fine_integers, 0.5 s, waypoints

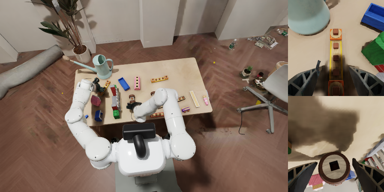R 472 59 32, 69 25 -68, -9 96 26, 64. L 616 331 62, 44 -25 -86, -48 -88 0, 51. Camera -138 -21 1304, 46 -1 -89, -6 -100 -2
47204,5915,3246,222,23437,3595,6373,61594,33100,6175,28171,-7252,7608,5082

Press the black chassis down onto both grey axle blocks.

47213,5815,6763,297,23453,3616,6694,61582,33085,6151,28169,-7244,7625,5142
